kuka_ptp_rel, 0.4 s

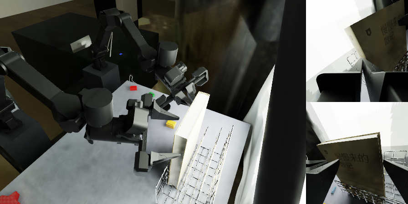R joints 7 125 90 27 -23 12, 619 -108 199, 86 50 -14, 45 -85 -27, 86. L joints -16 131 94 30 12 27, 624 32 181, 87 -47 -12, -48 -77 -42, 0. Camera 713 -366 555, -38 63 -68, 86 51 0

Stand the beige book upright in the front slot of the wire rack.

R: PTP_REL {A1 -0.07, A2 0.43, A3 -0.55, A4 0.99, A5 -0.12, A6 0.04}
L: PTP_REL {A1 -0.07, A2 0.46, A3 -0.39, A4 0.88, A5 -0.06, A6 -0.01}
